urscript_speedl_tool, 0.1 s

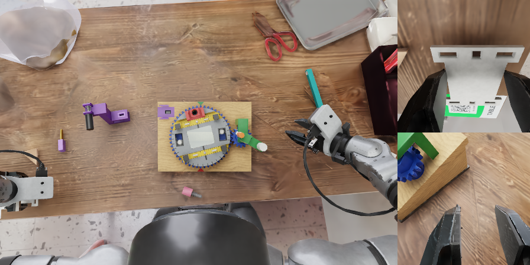R 227 641 172, -60 63 49, 67 6 74, 31. L -426 698 25, -17 99 1, 9 3 -100, 53. Camera 737, 0 97 24, 100 0 0

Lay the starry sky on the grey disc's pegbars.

speedl(in_tool([0.049, 0.009, 0.030, -0.12, -0.04, -0.68]), a=5) # right
rq_move(154) # right
speedl(in_tool([0.106, -0.034, -0.078, 0.47, 0.34, 0.47]), a=5) # left
rq_move(214) # left
